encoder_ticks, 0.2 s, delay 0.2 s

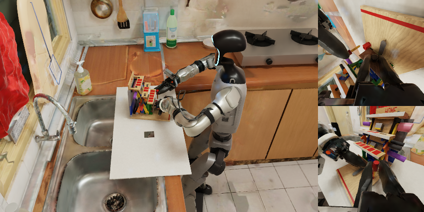R joints -28 -68 46 -18 62 0 6, 327 -65 88, 67 72 -18, 73 -68 0, 13. L joints -56 52 -65 -14 39 -4 -32, 320 -1 49, 49 -60 -63, -3 71 -70, 15. Camera 143 1033 919, 12 -76 -64, -99 -16 0
1726,1269,2568,1839,2753,2053,2113,13,1411,2642,1303,1894,2491,1999,1689,15

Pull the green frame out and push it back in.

1758,1235,2556,1828,2763,2024,2137,0,1411,2642,1303,1894,2491,1999,1689,0
